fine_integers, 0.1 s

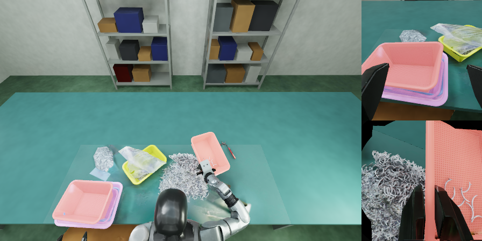R 366 -130 167, 83 33 -46, 41 -91 8, 9. L -27 397 319, 95 16 -27, 15 -99 -6, 82. Camera -75 -26 1082, 66 3 -75, 4 -100 0
36634,-13046,16737,-24897,-6001,-15515,895,-2709,39658,31873,-23943,-1212,-18090,8180

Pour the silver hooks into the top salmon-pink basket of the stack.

38370,-6220,20106,-21919,-9080,-16089,0,-2721,39646,31857,-23928,-1206,-18108,8180
